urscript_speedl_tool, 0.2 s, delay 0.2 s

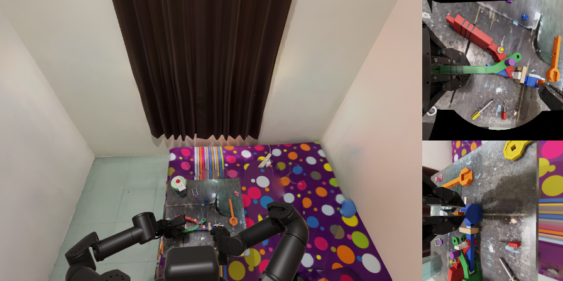R 63 1263 412, -2 86 51, -100 0 -4, 17. L -128 1307 404, 48 86 16, 30 1 -96, 16. Camera 1335, 2 76 65, 100 -2 0

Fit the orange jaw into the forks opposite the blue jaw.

speedl(in_tool([-0.159, -0.136, -0.020, -0.03, 0.73, -0.08]), a=5) # right
rq_move(185) # right
speedl(in_tool([0.000, 0.000, 0.000, 0.00, 0.00, 0.00]), a=5) # left
rq_move(255) # left
